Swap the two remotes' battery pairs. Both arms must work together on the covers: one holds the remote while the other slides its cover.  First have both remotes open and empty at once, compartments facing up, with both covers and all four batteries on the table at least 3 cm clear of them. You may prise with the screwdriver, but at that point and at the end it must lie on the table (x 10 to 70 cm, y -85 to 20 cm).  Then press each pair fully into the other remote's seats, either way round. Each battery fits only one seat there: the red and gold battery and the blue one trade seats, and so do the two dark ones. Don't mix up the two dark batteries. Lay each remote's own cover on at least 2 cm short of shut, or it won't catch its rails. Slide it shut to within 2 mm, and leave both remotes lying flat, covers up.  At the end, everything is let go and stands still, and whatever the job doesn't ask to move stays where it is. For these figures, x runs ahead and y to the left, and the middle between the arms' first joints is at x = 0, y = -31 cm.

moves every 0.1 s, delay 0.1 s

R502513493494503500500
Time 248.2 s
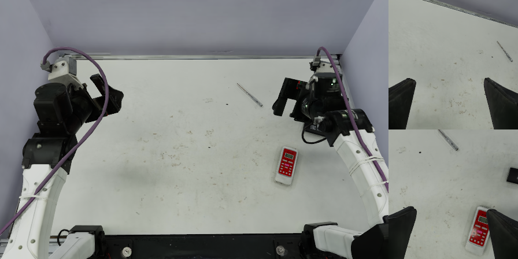C559 R568685379491563577597523493090 L441665374517535592591459499090

R504527485489506500500
R505531483487507500500
R508539479484510499500
R509539478483511499500
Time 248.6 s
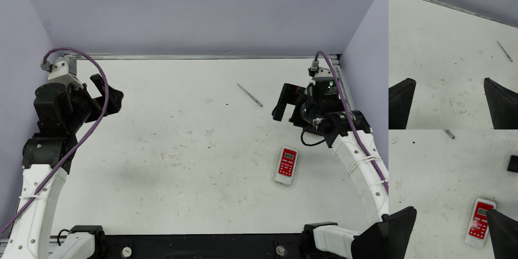C559 R568692375493571570597522487090 L441665374517535592591459499090

R509535481485511498500
R509538479484511498500
R509539477483512498500
R508535479485510498500
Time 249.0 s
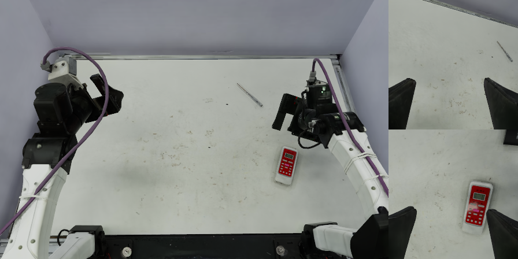C559 R570702369499581559595519476090 L441665374517535592591459499090

R508537478485511498500
R508537479486510497500
R508534481487510497500
R507532486490508497500
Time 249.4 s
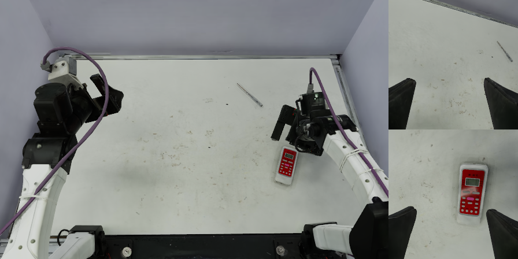C559 R572713363504588547593514466090 L441665374517535592591459499090

R505527492494506498500
R505524496497504498500
R504515501500503498500
R504512504502503498500
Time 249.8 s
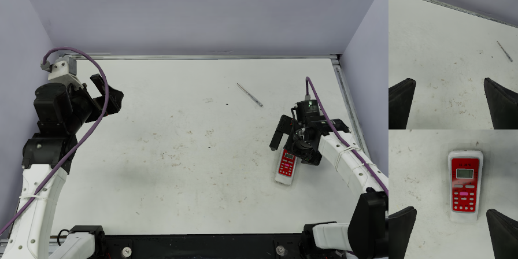C559 R572720360505591540592511463090 L441665374517535592591459499090

R503510505502502498500
R504511504502502498500
R504511503501502498500
R504511503501502498500
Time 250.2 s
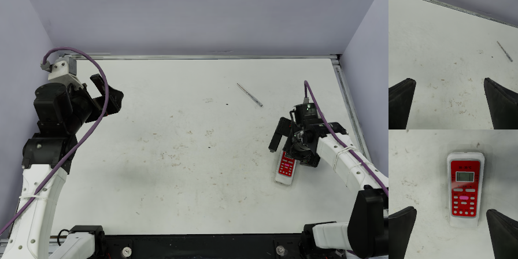C559 R572724360505591541592512463090 L441665374517535592591459499090

R504511503501502497500
R503510503501502497500
R504507502501502498500
R504504502501502498500
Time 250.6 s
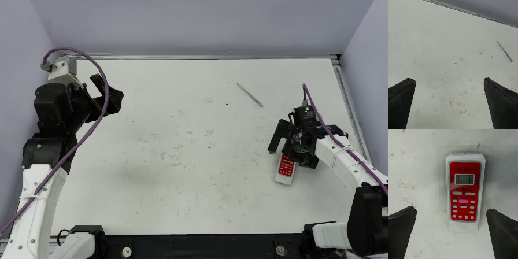C559 R572726361505591541592512463090 L441665374517535592591459499090

R504503502501502498500
R503502502500502498500
R504502501500502498500
R504502500500502498500
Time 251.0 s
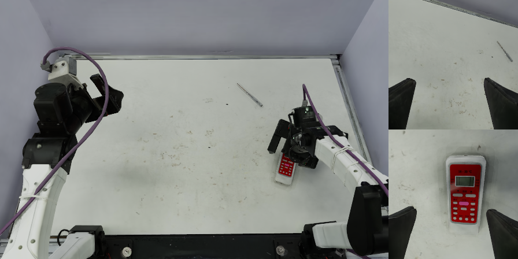C559 R572727361505591541592512462090 L441665374517535592591459499090

R503501500
R502501500
hold
hold
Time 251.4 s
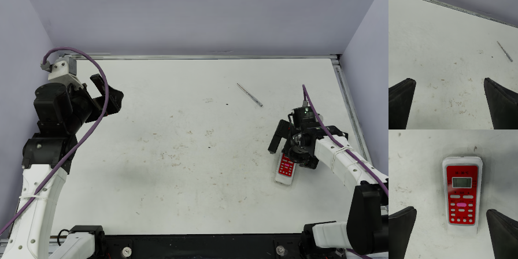C559 R573727361507591542592510461090 L441665374517535592591459499090

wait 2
R500505496496497500500
R500511492493494499500
R500516490491494499500
R500518489490494499500
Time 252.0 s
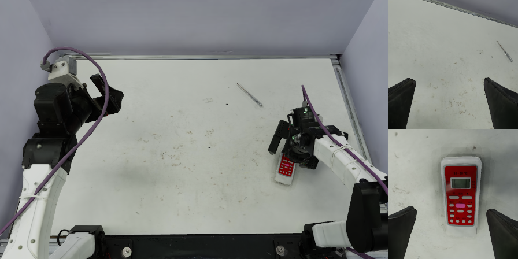C559 R573729360508592539592508462090 L441665374517535592591459499090

R499513490492495500500
R499512491492496500500
R499511491493496501500
R499511491492496501500
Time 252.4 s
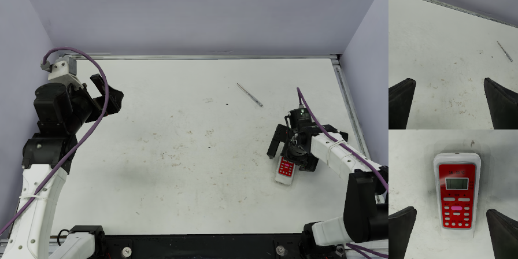C559 R574733359509594533593505462090 L441665374517535592591459499090

R499508492494496501500
R498507492494496501500
R498507492494497501500
R498509491493497501500
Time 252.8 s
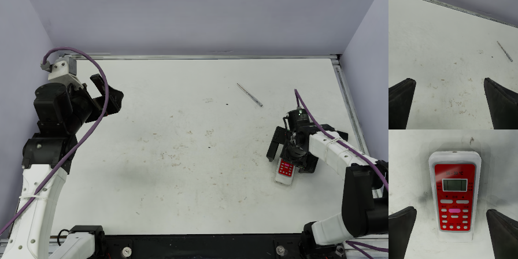C559 R574735358509595530593503463090 L441665374517535592591459499090

R498510491493497501500
R498507493494497501500
R498503494496497501500
R498501495497497502500
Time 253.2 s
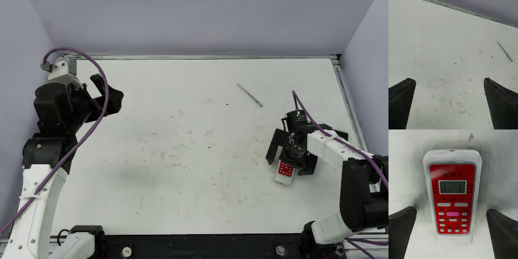C559 R574738357509596526593501463090 L441665374517535592591459499090

R498500495497497502500
R498500495498497502500
R498500495498497502500
R498500495498497501500
R499500496498498501500
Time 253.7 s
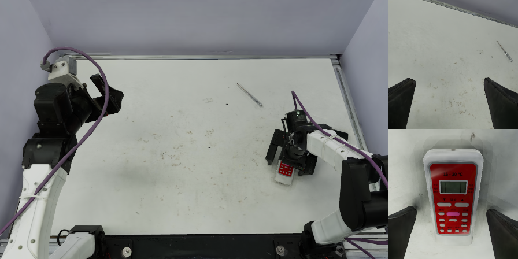C559 R573738357508596525593501464090 L441665374517535592591459499090

R499499497
R500499498
hold
hold
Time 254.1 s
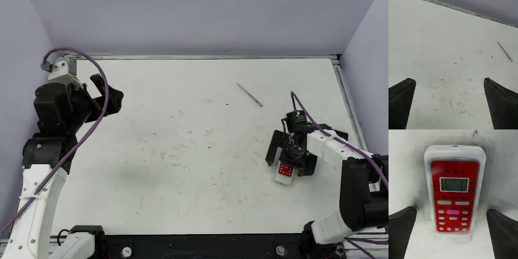C559 R573738356508597525594501466090 L441665374517535592591459499090

R500499499499501500460
R500499499499501500460
R500499501500501500460
R500499504502501500476
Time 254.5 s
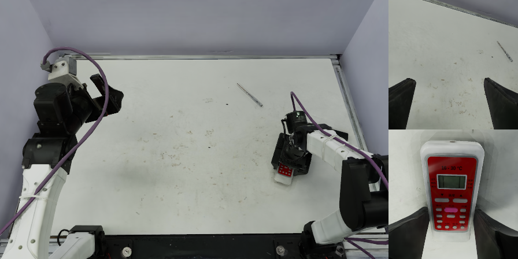C559 R573738355507597523594501466054 L441665374517535592591459499090

R500499504502501500477
R500499504502501500477
R500499504
R500499504
R500499504
R500499504
R500499504
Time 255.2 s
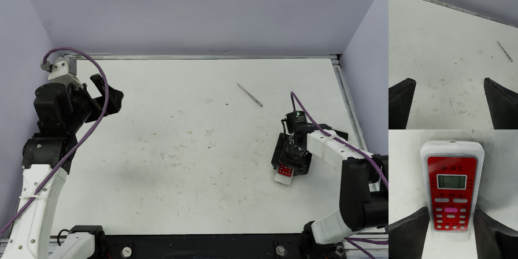C559 R573738355507597523594501466054 L441665374517535592591459499090

R500499503
R500499502
R500499502
R500499502
R500499502
R500499502
R500499502
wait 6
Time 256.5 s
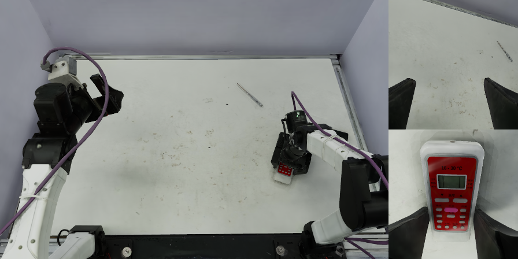C559 R573738356507597524594502465054 L441665374517535592591459499090

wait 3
R501485499 L505504498500501495500
R501470499 L510509496500502490500
R500455499 L515513494500504485500
R501462497 L514505495502504487500
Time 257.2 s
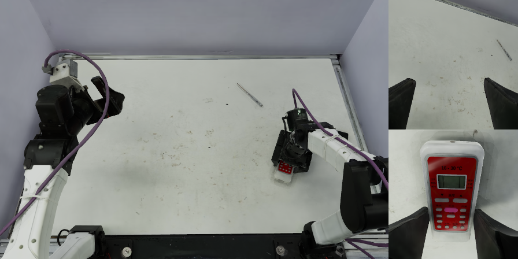C559 R573734357507596526594503465054 L442669373519537591590456500090

R494467494499492500490 L519501495504505483495
R488473491499485501490 L522501495506505479495
R481477494502479501490 L527508492504507474495
R475479499506474503490 L530509491503508472500
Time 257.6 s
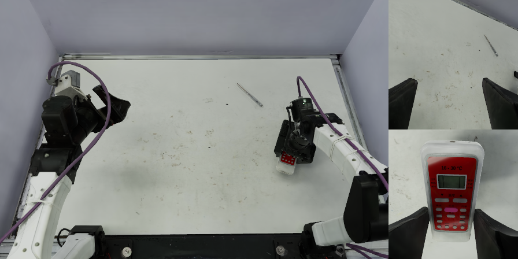C559 R571722359505595532596504471054 L447676370528534590580441498086

R472485501508471504490 L531505492503509471500
R471490504509470504490 L532503492504509470500
R471494507510470504490 L532502492503510470500
R470497507510469504490 L533502491502511470500
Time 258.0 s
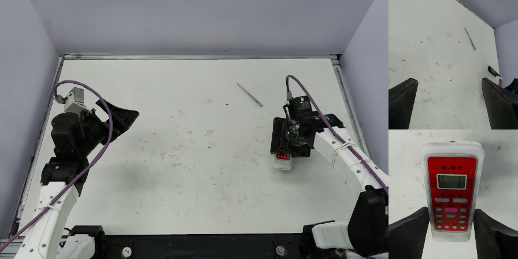C559 R566717361496591541599508492054 L453683368539529587565424497085

R470499506510470503490 L534500490502512471500
R469498506511469503490 L534501490501513472500
R469497506513469503490 L534503489499514472500
R469496507514469503490 L533503489498514473500
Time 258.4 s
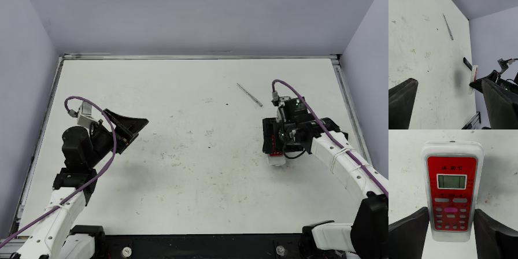C559 R558715363482586549598509520054 L462691365554520582539408497085

R469496508515470502490 L532502488498514473500
R468495509516470502490 L532501487498514474500
R467495509517470502490 L534499491499514475500
R468494508518470502490 L537496495499514476500
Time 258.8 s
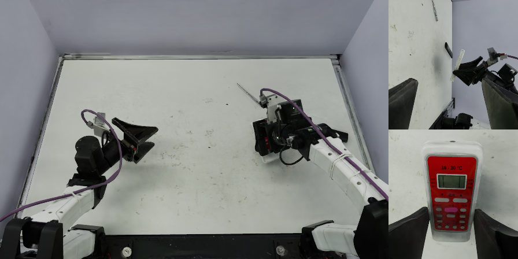C559 R551714366469578554590505543054 L470699362566515573517402505085

R468493509519470501490 L539487507503510482500
R467492509520470501490 L538479516507507487500
R467492509520471501490 L525471515510503491500
R467492509520471501490 L513467517512499493500
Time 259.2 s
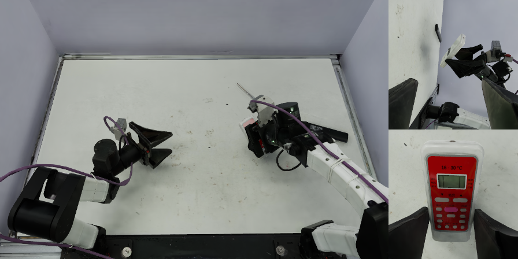C559 R545713368458571557579498561054 L481704363575512565506401511085

R467490509521471501490 L503473511510498495500
R466489509522471500490 L502480507507498497500
R466490508523472500490 L502483506506499497500
R466492507523472500490 L502485505505500498500
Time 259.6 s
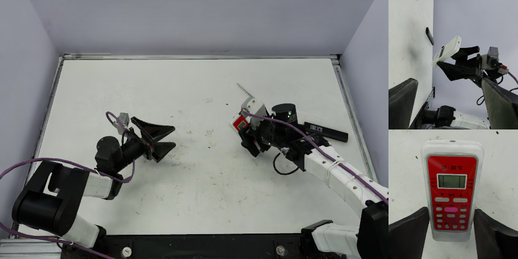C559 R538710371445559559563483576054 L482700365574506567503400506085

R467494507523473500490 L502486505505500498500
R467494507524473499490 L502490503504500499500
R466494507524473499490 L501495501
R466494506524473499490
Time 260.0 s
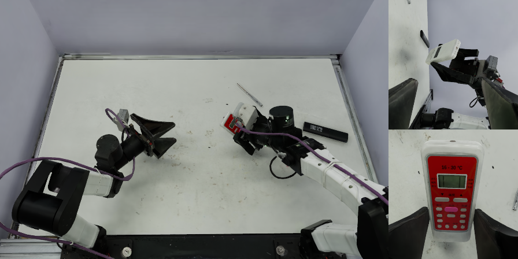C559 R531708374434549558547466582054 L483696366574502567501400502085

R466493506525474499490
R467493505526474499490
R467492503526475499490
R467492503527475500490
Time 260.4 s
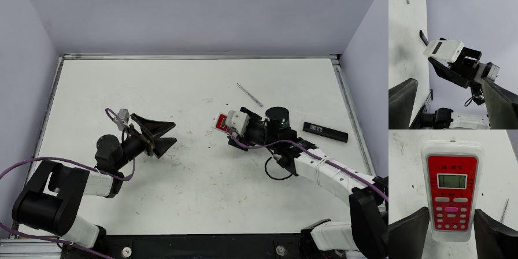C559 R526707376426540554533451581054 L483696366574502567501400501085

R467491502527475500490
R467491502528475500490
R468491500528476500490
R468490499529477500490
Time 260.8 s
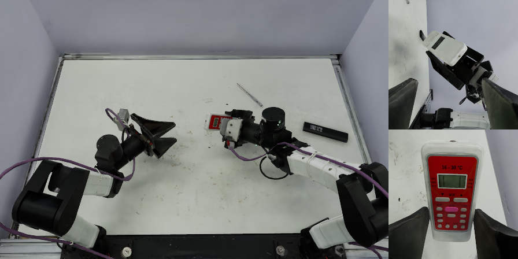C559 R518705380416528547517432571054 L483696366574502567501400501085

R468490498529477500490
R469490498529478500490
R469489499530478501490
R469486499531478501490
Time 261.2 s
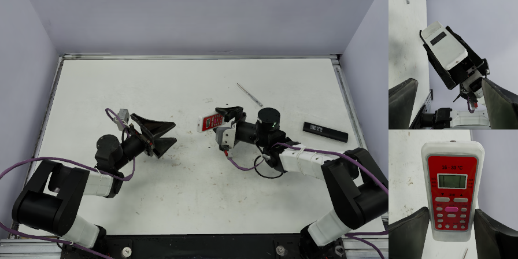C559 R512705381410520539506417556054 L483696366574502567501400501085

R469483500532479502490
R468479501533479502490
R470478500532480503490
R473481498529481502490
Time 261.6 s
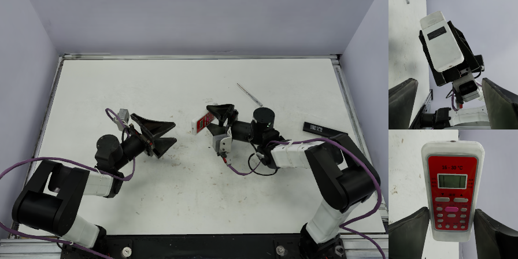C559 R505704384405511529500406535054 L483696366574502567501400501085

R476484496525483502490
R482488494519486502490
R483491493517488501490
R484494493515489501490
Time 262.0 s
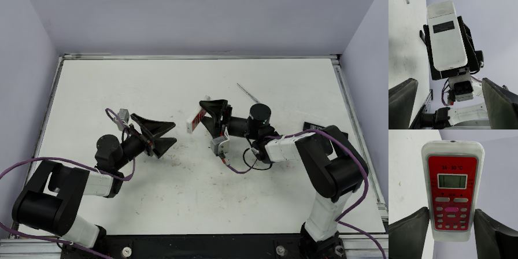C559 R502701385403506522499402520054 L483696366574502567501400501085

R483495495515488501490
R483496496515488501490
R485497495513489500490
R488498493510491500490
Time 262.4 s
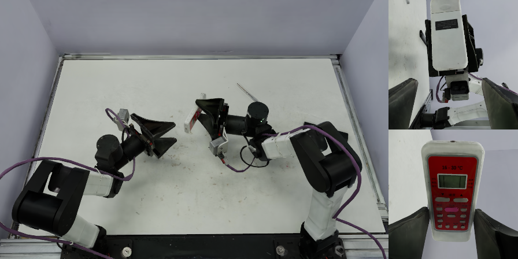C559 R498699386401503516498400507054 L483696366574502567501400501085

R491499492508493500490
R492500493505494500490
R492502493504494500490
R492503494503494500490
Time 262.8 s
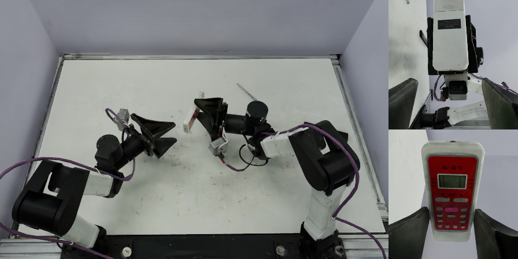C559 R498698386401502514499400503054 L483696366574502567501400501085

R494503495502495500490
R496501496502497500490
R499499498
hold
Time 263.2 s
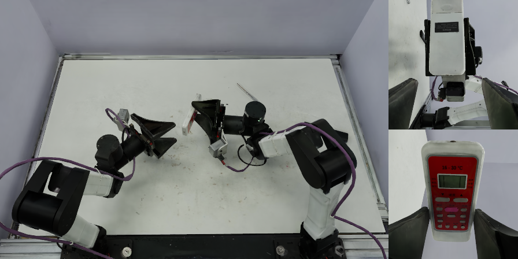C559 R496699384400502510498400501054 L483696366574502567501400502085

hold
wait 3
L507500505500501499500
L514501510500501498500
L519501514500501497500
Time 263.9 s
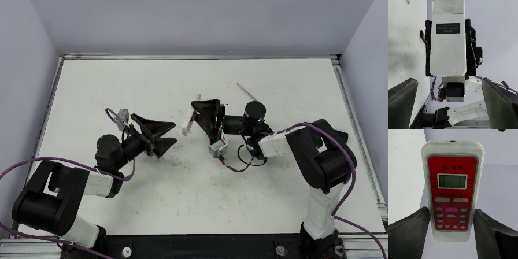C559 R496699384400501509499400500054 L483697367574502567501400502085

L520500515500501497500
L515496513501501496500
L509493510502500496500
L508494508502500496500
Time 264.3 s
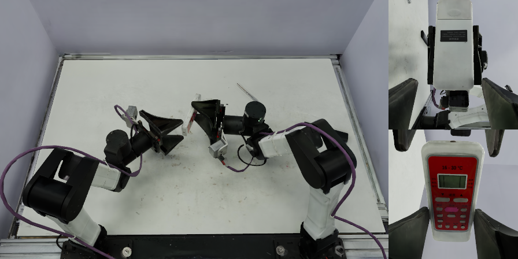C559 R496699384400501509499400500054 L488698371575502566501400502085

L509495507501500496500
L511495507501501496500
L511495507501501496500
L510496508501501496500
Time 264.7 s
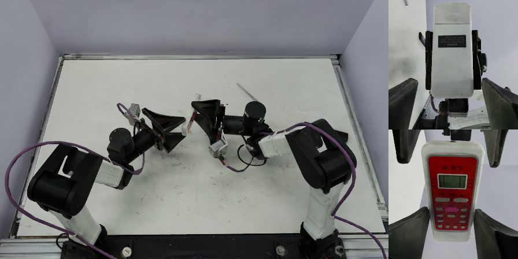C559 R496699384400501509499400500054 L490698372575501566500400502085

L509496507500501496500
L507496505500501496500
L505496503500500497500
L504496501500500497460
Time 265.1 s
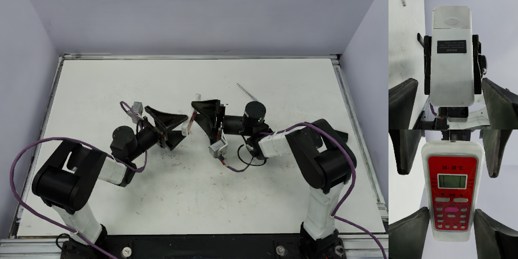C559 R496699384400501509499400500054 L492698374576501565499400502085

L503496501500500497460
L503497501500501497460
L503499501500501498468
L503499501500501498468
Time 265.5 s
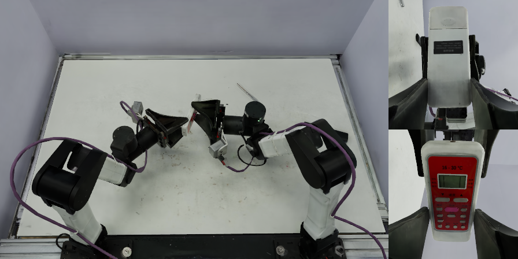C559 R496699384400502510498400500054 L492698374576499566499400501054

L503498501500501498468
L502498500
R499498499 L502498499
R499498499 L501498499
